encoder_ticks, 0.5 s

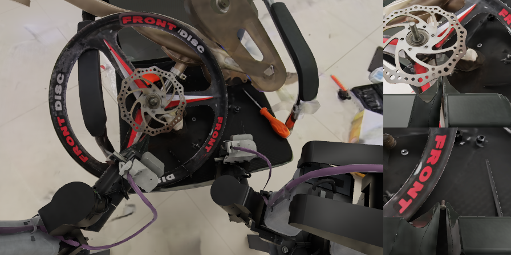R joints 63 113 14 68 59 26, 248 -128 478, 96 0 -27, 0 -100 2, 8. L joints -57 94 8 83 -21 29, 251 66 583, 81 -59 -5, -53 -68 -51, 2. Camera 57 3 1044, 42 -8 -90, -9 -99 5
2765,3328,2204,2817,2722,2349,8,1400,3120,2144,2989,1809,2381,2

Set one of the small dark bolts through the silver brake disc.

2762,3314,2205,2832,2720,2342,0,1400,3120,2144,2989,1809,2381,2
